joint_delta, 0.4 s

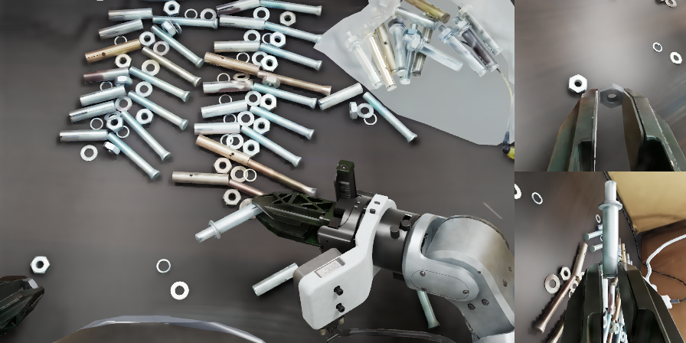R joints -31 -20 4 19 -35 -57 48, 270 -9 89, 24 91 -35, 52 18 83, 10. L joints 30 62 7 -21 -57 13 -25, 186 197 45, 62 -53 -58, -46 -84 29, 15. Camera 85 -19 759, 31 3 -95, 9 -100 0

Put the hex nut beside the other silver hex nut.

R500500500500500500500490 L515497496530599447511485
